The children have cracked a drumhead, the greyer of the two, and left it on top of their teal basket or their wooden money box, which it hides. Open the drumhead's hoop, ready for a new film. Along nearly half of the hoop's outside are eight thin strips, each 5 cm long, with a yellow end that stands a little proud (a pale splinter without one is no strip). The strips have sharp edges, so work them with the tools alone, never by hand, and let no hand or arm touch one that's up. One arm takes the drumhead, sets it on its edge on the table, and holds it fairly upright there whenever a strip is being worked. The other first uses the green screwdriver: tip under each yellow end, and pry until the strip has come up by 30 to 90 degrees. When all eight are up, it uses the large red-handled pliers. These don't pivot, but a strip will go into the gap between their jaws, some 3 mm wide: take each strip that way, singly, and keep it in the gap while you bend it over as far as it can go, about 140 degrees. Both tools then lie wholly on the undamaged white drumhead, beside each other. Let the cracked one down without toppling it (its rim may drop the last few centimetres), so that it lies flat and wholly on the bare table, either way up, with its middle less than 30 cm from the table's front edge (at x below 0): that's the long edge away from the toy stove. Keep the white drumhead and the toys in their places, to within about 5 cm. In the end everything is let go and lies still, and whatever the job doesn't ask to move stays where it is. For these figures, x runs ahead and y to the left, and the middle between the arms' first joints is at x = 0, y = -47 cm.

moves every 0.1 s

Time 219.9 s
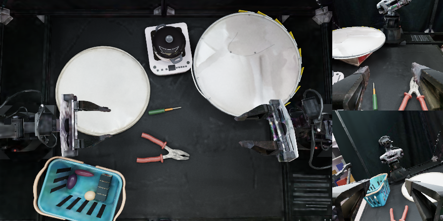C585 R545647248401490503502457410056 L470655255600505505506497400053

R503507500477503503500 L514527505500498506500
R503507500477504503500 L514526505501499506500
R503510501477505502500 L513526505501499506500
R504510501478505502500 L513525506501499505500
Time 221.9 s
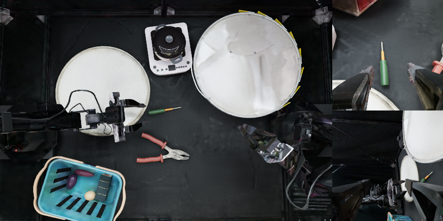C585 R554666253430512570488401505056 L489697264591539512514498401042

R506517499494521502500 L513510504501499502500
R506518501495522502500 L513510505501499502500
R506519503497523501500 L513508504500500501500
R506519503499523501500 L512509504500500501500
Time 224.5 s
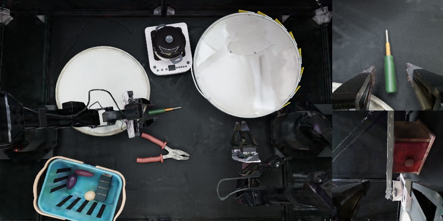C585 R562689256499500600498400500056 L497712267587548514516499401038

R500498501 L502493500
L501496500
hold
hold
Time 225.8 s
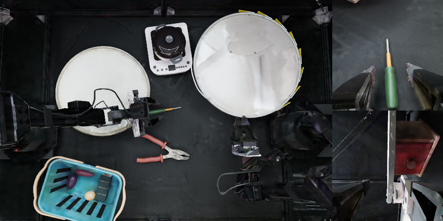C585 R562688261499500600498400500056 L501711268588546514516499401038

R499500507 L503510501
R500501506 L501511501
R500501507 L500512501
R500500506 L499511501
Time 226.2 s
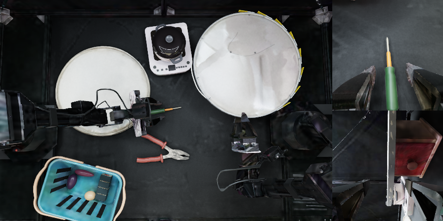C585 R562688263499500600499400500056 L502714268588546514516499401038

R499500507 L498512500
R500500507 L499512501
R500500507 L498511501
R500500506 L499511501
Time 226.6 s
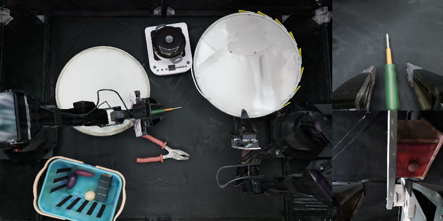C585 R562688265499500600499400500056 L502716268588546514516499401038

R499500506 L498512501
R499500505 L498512501
R500501504 L498511500
L499512501
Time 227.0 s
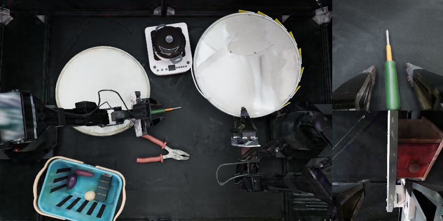C585 R562688267499500600499400500056 L502718268588546514516500401038

L498511501
L497514500
L500500500500500500500
R500500500 L500500500
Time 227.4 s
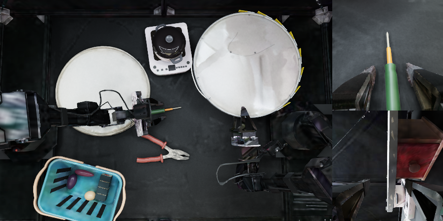C585 R562688267499500600499400500056 L503718268589544514516500401038

hold
L499501499
hold
hold
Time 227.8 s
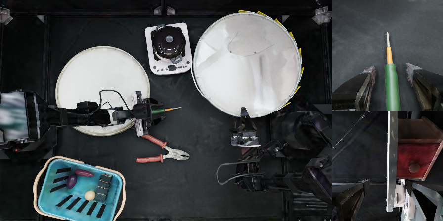C585 R561688267499500600499400500056 L503718268588545514516500401037

R500500500500500500460 L499501499500500500463
R500500500500500500460 L499501499500500500463
R500500500500500500460 L499501500500500500478
R500500500500500500478 L499501499500500500487
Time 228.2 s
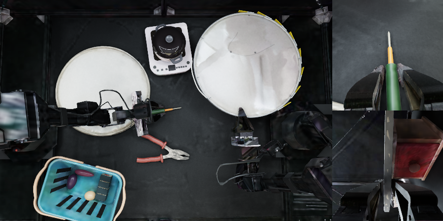C585 R561688267499500600499400500010 L503718268588545515517499401015

R500500500500500500491 L499501500500500500487
R500500500500500500491 L499501499500501500487
R500500500500500500491 L499502499
R500488500 L499490499
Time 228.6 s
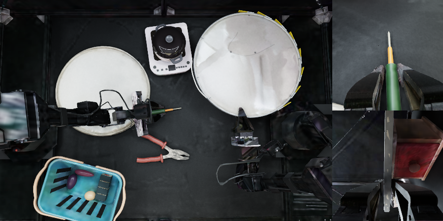C585 R561688267499500600499400500010 L503718268588545514516500401015

R500476500 L499478499
R500471502501496500491 L493467501498499499490
R501472504502491500491 L487465501496498498490
R499480506502487500491 L476470502492497496490
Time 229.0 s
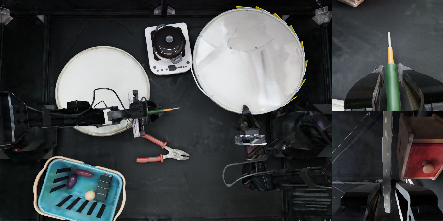C585 R562680269494501600500400501010 L501708267589544513517496401015

R496486504501484499491 L468476504489497496490
R495491504501483499491 L464480506488496496490
R492492503501482499491 L463481506487496495490
R489491501501481499491 L463481505486496494490
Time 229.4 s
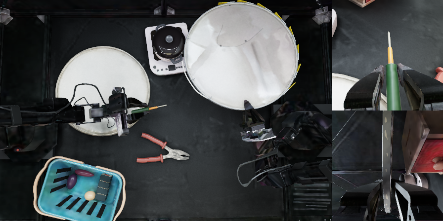C585 R561676271475501597500400501010 L489700268591540511521479404015

R489493500501483499491 L468484504488497495490
R487493496502482498491 L468484506487496495490
R484493492502480497491 L465484505485495494490
R486495492502484497491 L474488505489496495490
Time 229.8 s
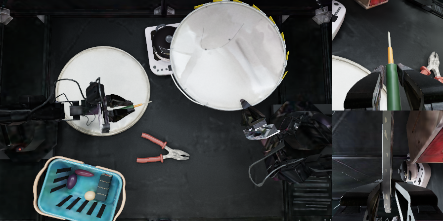C585 R557674271456501590499400501010 L478693269594534510523461411015

R486496488503485493491 L476490505488496496490
R486496485506485489491 L475488505484496495490
R485497479508483486491 L473487508481495494490
R484497475509482485491 L474488508481495493490
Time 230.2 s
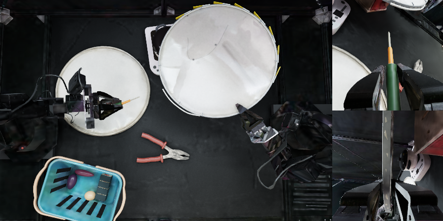C585 R553673267442503581486401493010 L469687271596527509524442423015

R482497469509484484491 L478490507482495493490
R481497464510486483491 L481492506481495494490
R478497459510490485491 L487495506483496495490
R476497456509494487491 L490496506485496495490
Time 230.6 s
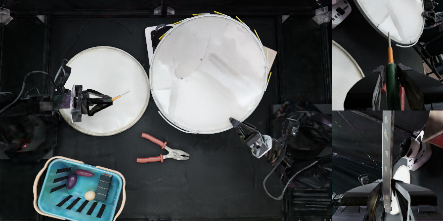C585 R547672256432507573468408479010 L463683273598520510521424439015

R477498458508497488491 L493498505487497496490
R478498459508498488491 L495498506486496496490
R478497458509499489491 L495500507486496496490
R480497458509499489491 L496500506487496496490
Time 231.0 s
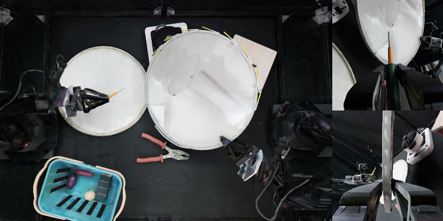C585 R541673244433510574454417469010 L462680274598514511517414452015

R480497457510499487491 L498501507484495496490
R481497456511500485491 L499501508481495495490
R485497465512500484491 L501502509479494494490
R490498476512500483491 L502502510479494494490
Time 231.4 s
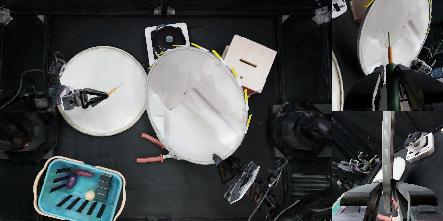C585 R536673233436512576438434457010 L462679277599508515512404473015

R495499487512500483491 L505503509479494494490
R497498491512501483491 L507503508479494494490
R497499492512501484491 L509503506479495494490
R496499493512501484491 L510502507480495493490
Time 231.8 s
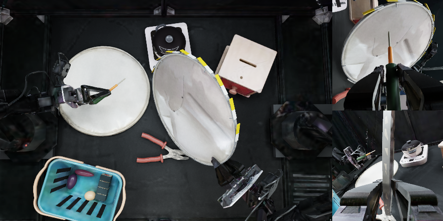C585 R536674231440514579424459449011 L463679279598504521504400499015

R496500495512501484491 L512502508481494493490
R496500495512501484491 L513502507481494493490
R497502496512502483491 L514502505480494492490
R498504498512503482491 L513502506480494492490
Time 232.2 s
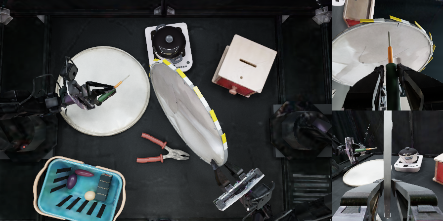C585 R536674230442513581419481445010 L467679281596500527494402520015

R497507499510503485491 L513503505481494493490
R497510499508503487491 L513503506481494493490
R497516500504502492491 L513503504480495493490
R498521500501502496491 L513503503480495493490
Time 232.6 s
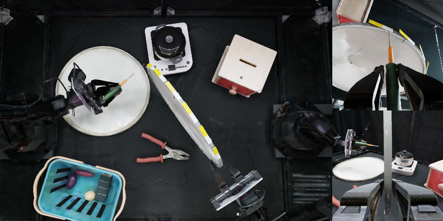C585 R536678229445511583417502445010 L471679283594497535481413545015

R497520501 L511503502481494493490
R498518501 L510503501481494493490
R498512500 L509503500481494493490
R498508501 L508502499480494492490
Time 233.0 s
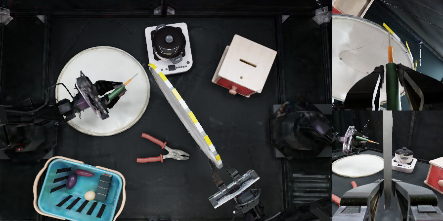C585 R536682229446512583416503445010 L474679283591497542468428562015

R498505501 L506503498480494493490
R498504500 L505503497480495493490
R498502501 L503501496481495493490
R498500499 L501499495480494493490
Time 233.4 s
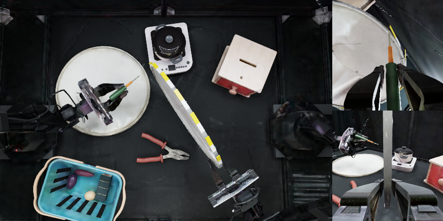C585 R536683230447512584416503446010 L474679282587499549457448574015

L500498494481495493490
L500497494481495493490
L503498498487496495490
L507499501493498497490
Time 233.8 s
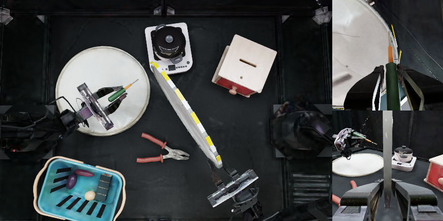C585 R535683230447513584416502446010 L474678280584502554450466580015

L508500503496499498490
L506501503
L503502503
L503502502
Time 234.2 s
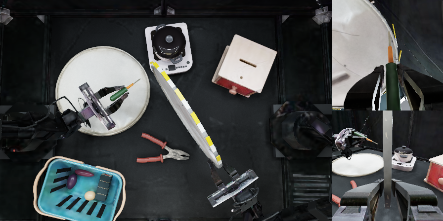C585 R535683230447513584416502446010 L475677280584502554449469580015

L503502502
L502502502
L501502502
hold
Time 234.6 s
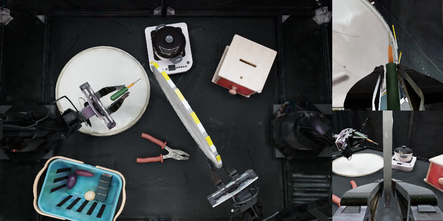C585 R535683230447513584416502446010 L476678281584502554449469580015

hold
hold
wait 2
L504498503503500501490
L506496507505500502490
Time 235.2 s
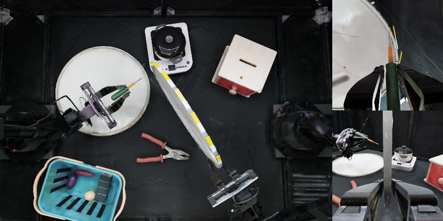C585 R535683230447513584416502446010 L477677282584502554449468580015

L507495508506501503490
L506495506506501502490
L506496504504501501490
L507498503
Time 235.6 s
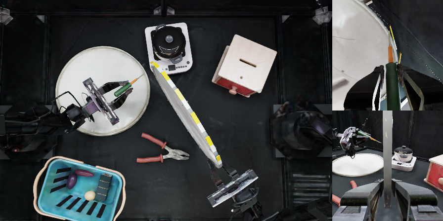C585 R535683230447513584416502446010 L479676284584501554450463579015

L506499503
L505500502
L506500503
L504500502
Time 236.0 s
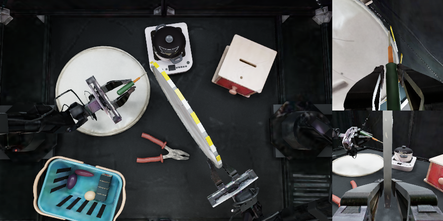C585 R535683230447513584416502446010 L480676285585501553451463579015

L502500501
hold
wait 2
L502499501
L504499501500499500490
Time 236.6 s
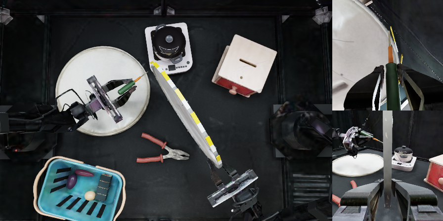C585 R535683230447513584416502446010 L481676285584501554451463578015

L505499502
L506500502
L507499502
L507499503
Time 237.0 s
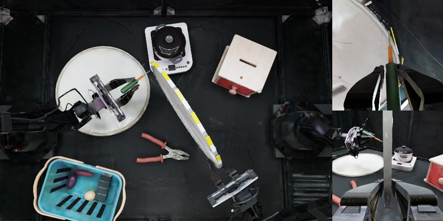C585 R535683230447513584416502446010 L483676286584501554450463578015

L505499504
L503499506
L500496509
L496494512
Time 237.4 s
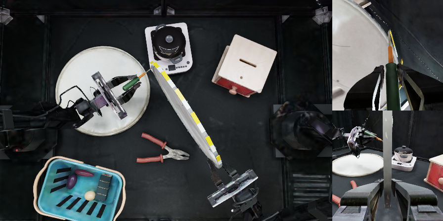C585 R535683230447513584416502446010 L484676288584502554451462578015

L493490513
L491488515
L491488513
L490487511
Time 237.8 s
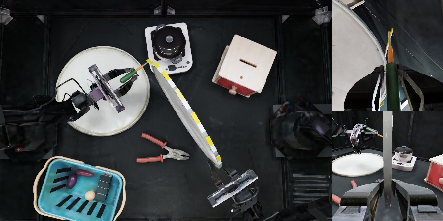C585 R535683230447513584416502446010 L483673293584501554450462578015

L490486509
L491486506
L489490502
L487496497
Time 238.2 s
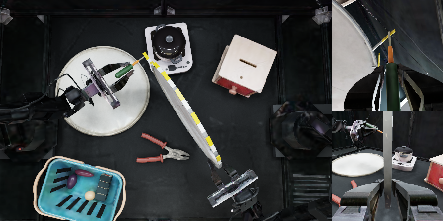C585 R535683230447513584416502446010 L480668295584501554450462578015

L486500493
L485502492
L492496483501501501490
L498490475503501502490
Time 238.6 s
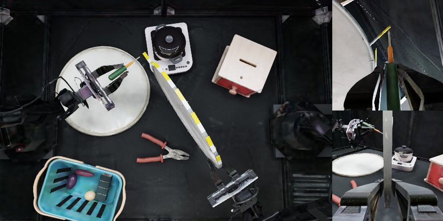C585 R535683230447513584416502446010 L476666293583500555449461577015

L505484468504502503490
L507484467504501504490
L509487479503501502490
L509492489
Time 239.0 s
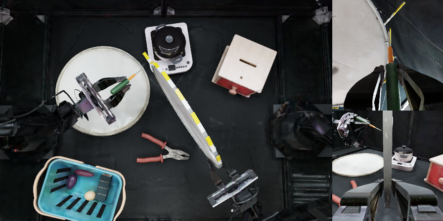C585 R535683230447513584416502446010 L479662284584501554452455576015

L507495499
L508498500
L508499502
L506500501
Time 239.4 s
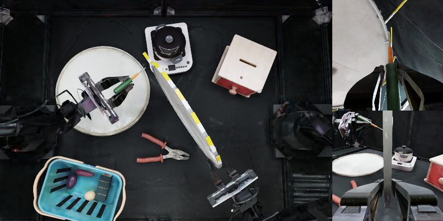C585 R535683230447513584416502446010 L481661284584501554452455575015

L503499501
L502500499
hold
L502499499
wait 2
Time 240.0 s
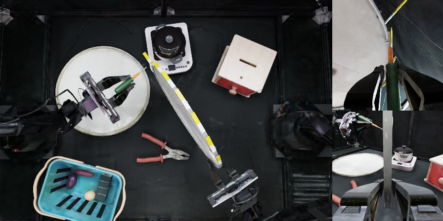C585 R535683230447513584416502446010 L482661284584501554452455575015

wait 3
L501499501
L503498502
L505499504
L506500504
L506500505
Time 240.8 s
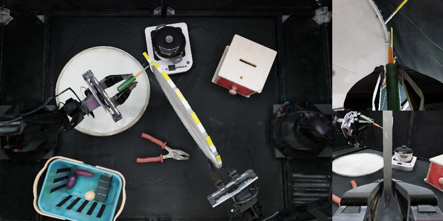C585 R535683230447513584416502446010 L483661285584501554452455575015

L506499504
L504498505
L503496507
L499491509
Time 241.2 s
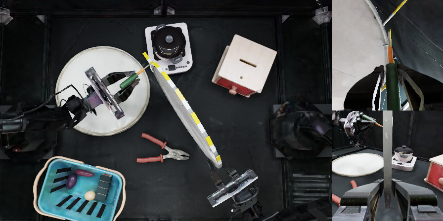C585 R535683230447513584416502446010 L485660287584501554453455576015

L496488510
L494483511
L494481511
L495479508
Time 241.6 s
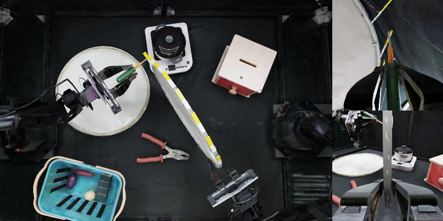C585 R535683230447513584416502446010 L483657290584502554453455576015

L496478507
L495479503
L495482500
L492488497
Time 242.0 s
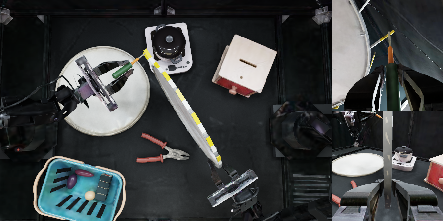C585 R535683230447513584416502446010 L482651291584502554452456576015

L489494495
L489498490503500501490
L490502485505500504490
L499501476511501508490
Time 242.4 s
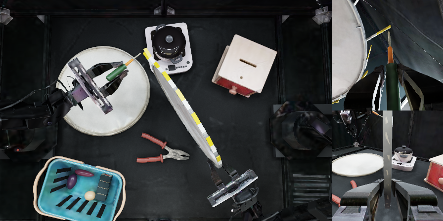C585 R535683230447513584416502446010 L479649289584500555452450573015

L505501472514501510490
L505501478511501507490
L506499481509500505490
L506499484509500506490
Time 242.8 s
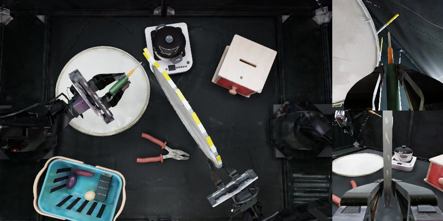C585 R535683230447513584416502446010 L480649282584501555458436565015

L507498483509501505490
L506498484508501505490
L504499490506500503490
L505499494504500502490
